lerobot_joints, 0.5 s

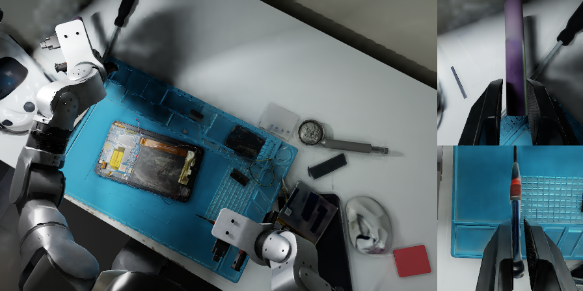R joints -44 -46 47 -47 19 75 47, 164 -26 73, -4 50 -87, 100 7 -1, 9. L joints -29 49 9 19 -77 47 53, 328 390 67, 45 51 -73, 73 -68 -2, 18. Camera 153 0 861, 17 9 -98, 49 -87 0
{"right_j1.pos": -44.3, "right_j2.pos": -45.8, "right_j3.pos": 46.8, "right_j4.pos": -47.1, "right_j5.pos": 18.9, "right_j6.pos": 75.0, "right_j7.pos": 47.0, "right_grip.pos": 10, "left_j1.pos": -29.2, "left_j2.pos": 49.0, "left_j3.pos": 9.2, "left_j4.pos": 19.1, "left_j5.pos": -77.1, "left_j6.pos": 46.7, "left_j7.pos": 52.9, "left_grip.pos": 21}

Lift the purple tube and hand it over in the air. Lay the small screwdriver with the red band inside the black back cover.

{"right_j1.pos": -45.8, "right_j2.pos": -46.9, "right_j3.pos": 47.6, "right_j4.pos": -46.2, "right_j5.pos": 23.8, "right_j6.pos": 73.7, "right_j7.pos": 43.5, "right_grip.pos": 0, "left_j1.pos": -26.8, "left_j2.pos": 51.6, "left_j3.pos": 10.1, "left_j4.pos": 14.9, "left_j5.pos": -77.7, "left_j6.pos": 47.7, "left_j7.pos": 49.7, "left_grip.pos": 0}
